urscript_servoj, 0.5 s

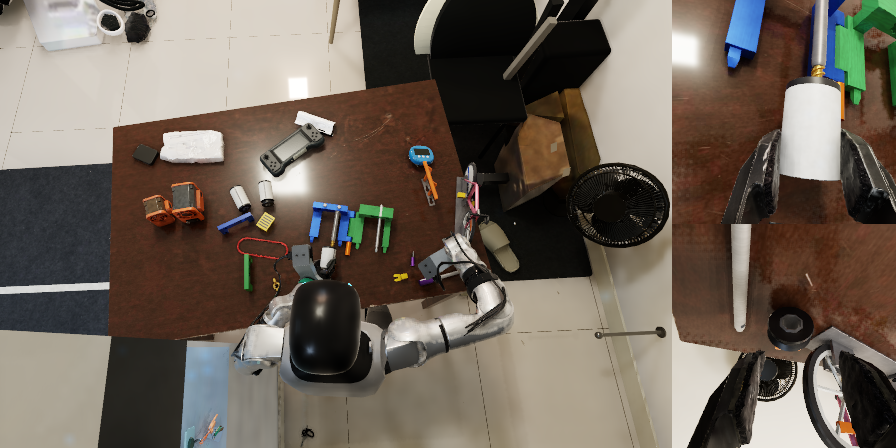R joints -58 -87 72 -2 -21 0 58, 252 -339 59, 16 -32 -93, 90 44 0, 50. L joints 1 24 -26 -42 -65 36 47, 225 29 47, 72 -36 -59, -11 -90 42, 40. Camera 1 -12 1078, 31 2 -95, 1 -100 -1
servoj([-1.0093, -1.5229, 1.2602, -0.0316, -0.3746, -0.0058, 1.0080]) # right
rq_move(91) # right
servoj([0.0165, 0.4189, -0.4577, -0.7299, -1.1264, 0.6354, 0.8238]) # left
rq_move(126) # left

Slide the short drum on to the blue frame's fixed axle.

servoj([-1.0052, -1.5282, 1.2655, -0.0319, -0.3831, 0.0002, 1.0042]) # right
rq_move(94) # right
servoj([0.0309, 0.4179, -0.4772, -0.7310, -1.1228, 0.6399, 0.8161]) # left
rq_move(255) # left
